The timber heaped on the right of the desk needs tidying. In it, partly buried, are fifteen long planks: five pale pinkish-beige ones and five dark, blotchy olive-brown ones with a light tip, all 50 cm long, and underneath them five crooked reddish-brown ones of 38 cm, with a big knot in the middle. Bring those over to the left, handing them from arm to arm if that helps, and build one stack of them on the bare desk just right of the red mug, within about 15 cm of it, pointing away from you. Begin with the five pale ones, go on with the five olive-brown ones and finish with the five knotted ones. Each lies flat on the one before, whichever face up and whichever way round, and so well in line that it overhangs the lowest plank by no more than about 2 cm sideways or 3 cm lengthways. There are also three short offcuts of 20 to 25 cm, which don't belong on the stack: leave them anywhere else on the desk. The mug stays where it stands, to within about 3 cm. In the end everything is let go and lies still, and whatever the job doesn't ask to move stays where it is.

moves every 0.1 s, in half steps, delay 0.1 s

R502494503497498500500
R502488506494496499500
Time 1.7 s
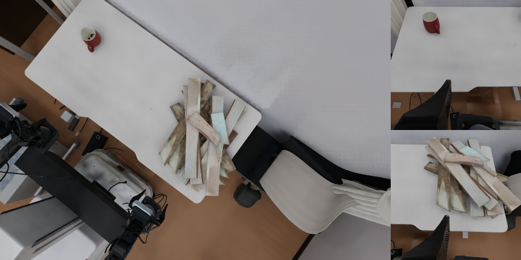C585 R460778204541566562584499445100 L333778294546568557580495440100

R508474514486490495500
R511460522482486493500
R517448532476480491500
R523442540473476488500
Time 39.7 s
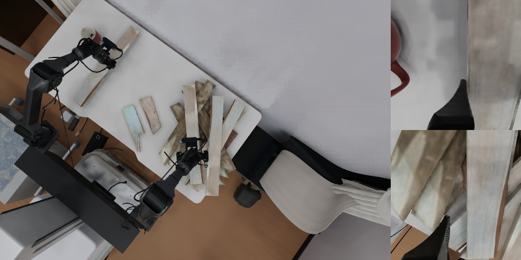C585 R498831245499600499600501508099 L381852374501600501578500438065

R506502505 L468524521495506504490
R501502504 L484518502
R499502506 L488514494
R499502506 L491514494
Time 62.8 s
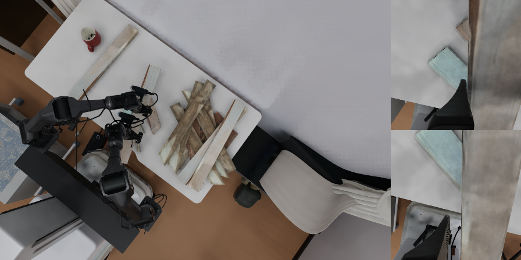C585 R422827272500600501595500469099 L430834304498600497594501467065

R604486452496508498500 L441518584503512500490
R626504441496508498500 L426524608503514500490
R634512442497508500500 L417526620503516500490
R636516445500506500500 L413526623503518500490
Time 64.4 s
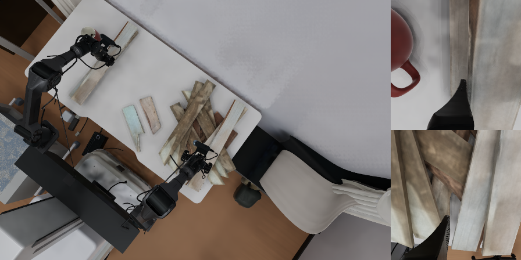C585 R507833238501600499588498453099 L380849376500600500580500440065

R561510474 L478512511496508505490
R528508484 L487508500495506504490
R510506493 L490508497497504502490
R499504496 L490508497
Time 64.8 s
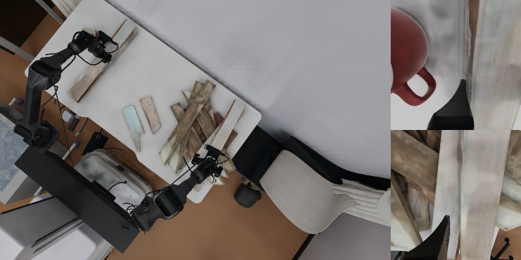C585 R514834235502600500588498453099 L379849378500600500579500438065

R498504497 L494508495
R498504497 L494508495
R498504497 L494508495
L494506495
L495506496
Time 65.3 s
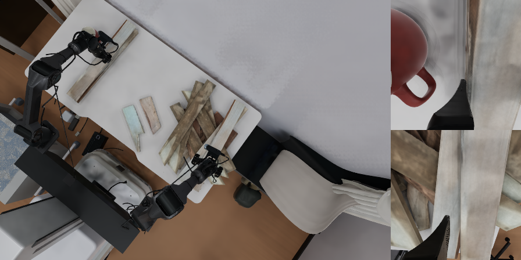C585 R514834234501600499588499452099 L379850377499600499578500438065

L496504498
L496502498
hold
hold
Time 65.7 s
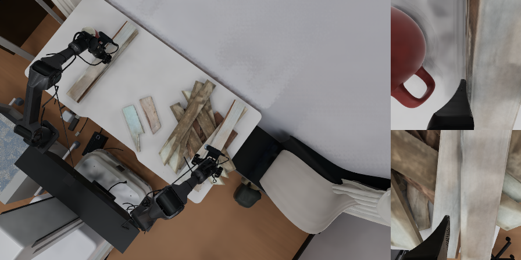C585 R514834234501600499588499452099 L378851377499600498578500437065

hold
R501518502500500500492 L500514500
R501534502498502501492 L500526500
R501530502500502500495 L503526500
R505528504 L504524502
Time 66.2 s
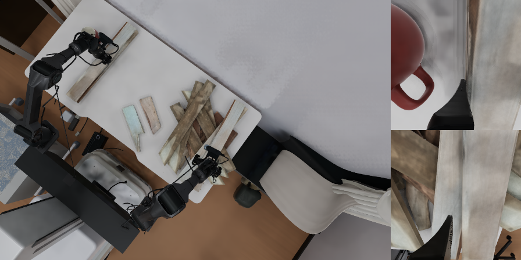C585 R513838233498600497588500452092 L378853376498600496578500437065

R506526505 L505518506
R505528504 L507514510
R502526503 L506512508
R502522503 L505512506
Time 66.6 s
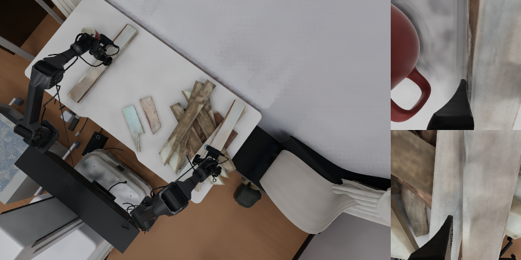C585 R514842234499600498588500452092 L378856376498600497578500437065

R501520502 L504512505
R501520502 L504512505
R501520502 L502510503
R501516502 L502508503
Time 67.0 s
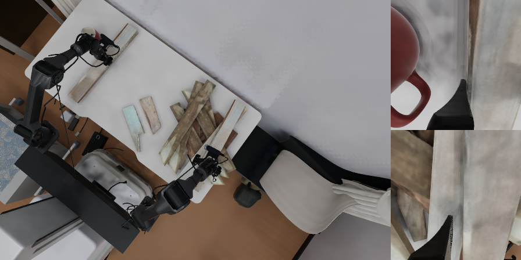C585 R514845234499600498588500452092 L378856376498600497578500437065

R501510502 L502508503
R501506502 L504508502
L502508503
L502508503
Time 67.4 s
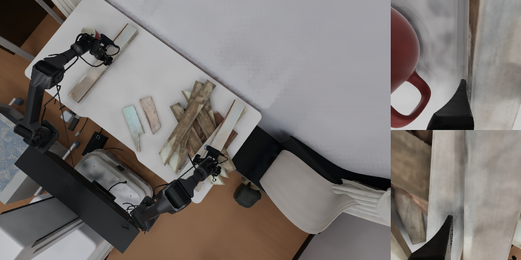C585 R514846234499600498588500452092 L378856376498600497578500437065

L503508500
L503508500
L503508500
R496502498 L501506502
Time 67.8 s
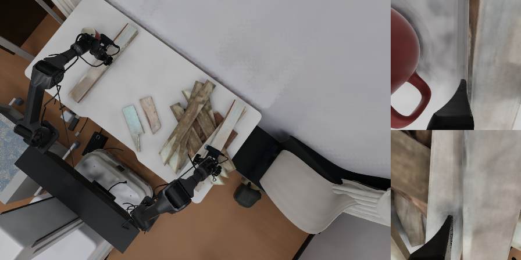C585 R514846234500600499588499452092 L378856376498600497578500437065

R496500498 L500506500
L501506502
L501506502
L500506500
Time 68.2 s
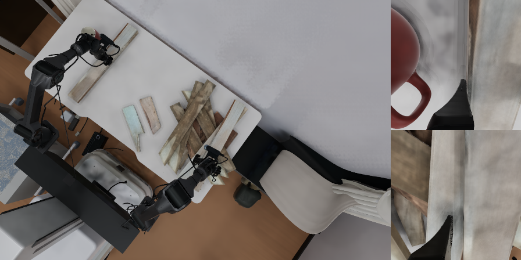C585 R514847234500600499588499452092 L378856376498600497578500437065

L500506500
R501498502498500501460 L501506502501500502530
R501500502498500501460 L502506499501500502530
R501498502500500500460 L500504500500500500525
R502498503500498500460 L498492497498498501505
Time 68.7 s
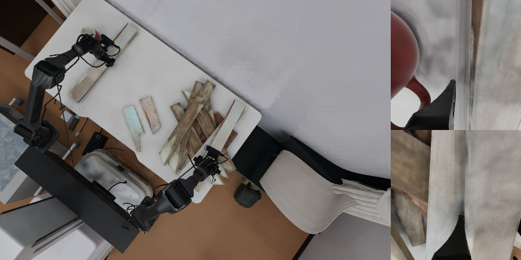C585 R514847234500600499587500451065 L378859377498600499578500437093

R502500503500498500460 L498488497
R501500502500498500460 L499488496
L499488498
L500480500
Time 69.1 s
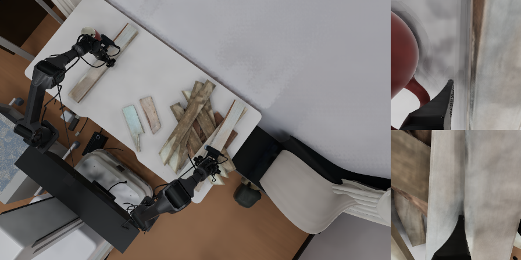C585 R514846234500600498587500451065 L378859377498600499578500438093

L500474500
R501498502 L506458491
R501496502 L511446482
R500478500 L528442457500496500500
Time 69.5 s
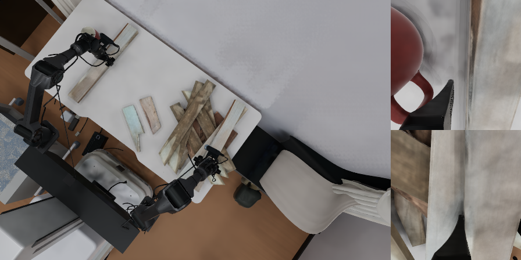C585 R514846234500600498587500451065 L378853377498600499579500438093

R500460500 L543444438499494498500
R486440505 L559456418497490500500
R475424514 L565466411499490498500
R442434526502496499490 L569472408500488500500
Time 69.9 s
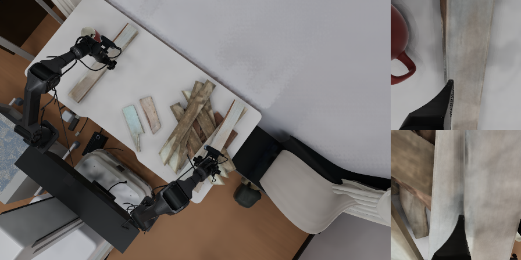C585 R513840235499600498588500452065 L386844365498600498581500442093

R408452534 L569474408500488500500
R377474543500494500490 L570474410500488497500
R362486549500494500490 L568474411500488497500
R355492554502494499490 L568474411500488497500
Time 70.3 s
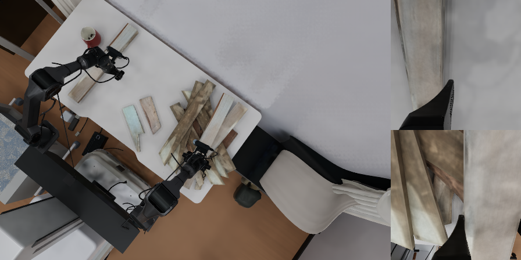C585 R494835241497600496590501456065 L396840350497600497585501447093

R359492559503494498490 L568474411500488497500
R363490561505496496490 L567474410500488497500
R363490561505496496490 L567472407500486500500
R363490561505496496490 L566472405500486500500
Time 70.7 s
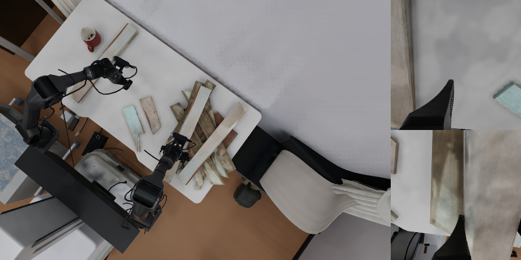C585 R470834250498600495592500460065 L408836336499600498588500452093

R362490559506496498490 L565472406498486501500
R361490562506496498490 L566468408499488498500
R362490563506494498490 L567468410499488498500
R360492560503494498490 L567468410499488498500
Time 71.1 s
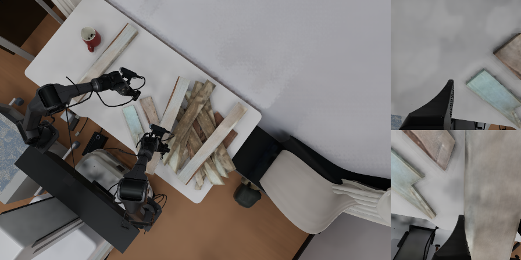C585 R447834261499600498593500464065 L418831321498600498591501458093

R360492557502494499490 L566468408499486498500
R376492551 L556480415497488500500
R392492546502496499490 L548494424497490502500
R428494531 L532516446497492502500
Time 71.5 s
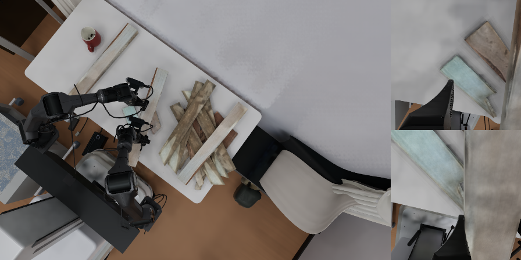C585 R425833269500600498595499469065 L429826309501600499593499464093

R456494521 L520530460497494502500
R483494510 L509540478
R496494505 L506544488
R504494505 L507538492
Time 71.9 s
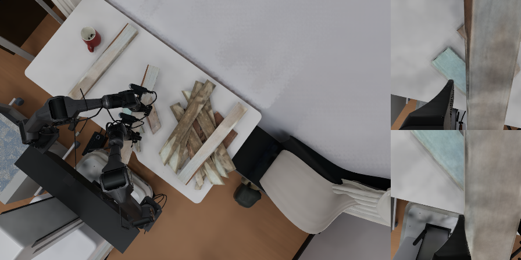C585 R419834271500600497595499469065 L430830304498600499594501466093

R504494505 L507532492
R504494505 L502524493
R504492505 L502518493
R504494505 L501514492
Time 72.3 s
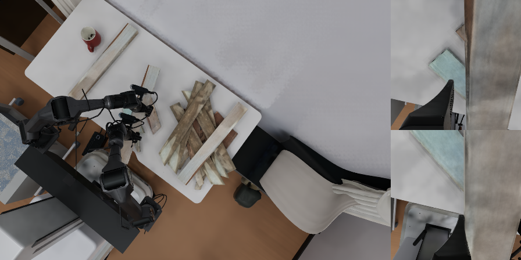C585 R419834271500600497595499469065 L431832305499600499594500466093

R501494504 L501514492
R500494503 L500514493
R500494503 L500514493
R500494503 L500512493
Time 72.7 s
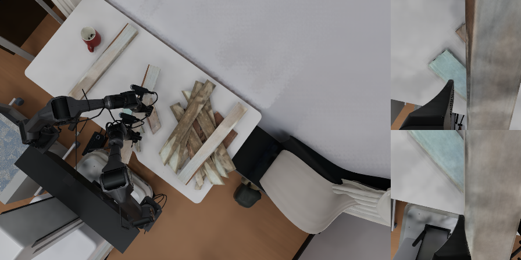C585 R420833272501600498595498468065 L431833304499600499594500466093

R500496503 L501508494
L502504496
hold
hold
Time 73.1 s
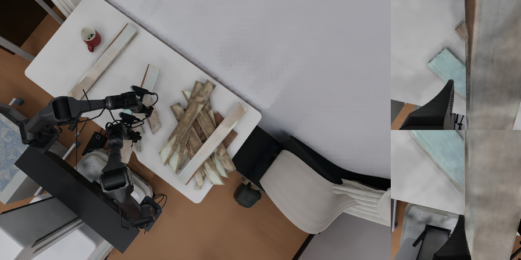C585 R420833272501600498595499468065 L431834304499600498594501466093

hold
hold
L500496500503498500460
L499492498504498499460
L500492500503498500460
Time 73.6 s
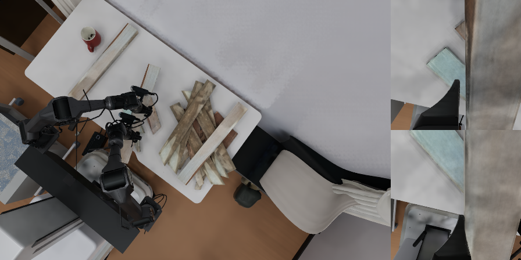C585 R420833272501600498595498468065 L431834303498600498594501467065

L500492500502500499460
L500492500502500499460
L501492502502500499460
L501492502
